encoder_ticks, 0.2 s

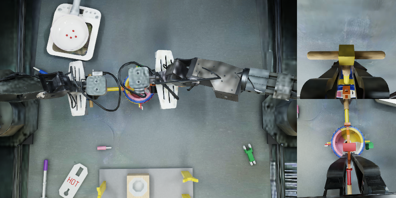R joints -15 9 14 13 39 -27, 89 0 113, -2 48 -88, 100 7 2, 6. L joints 18 -14 53 -14 22 25, 79 159 65, 4 -49 -87, 100 6 1, 13. Camera 0 7 849, 7 0 -100, 0 -100 0
1873,2146,2213,2196,2486,1744,6,2251,1893,2646,1884,2293,2336,13

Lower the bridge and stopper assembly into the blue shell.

1874,2153,2212,2191,2484,1752,2,2251,1893,2646,1884,2293,2336,2
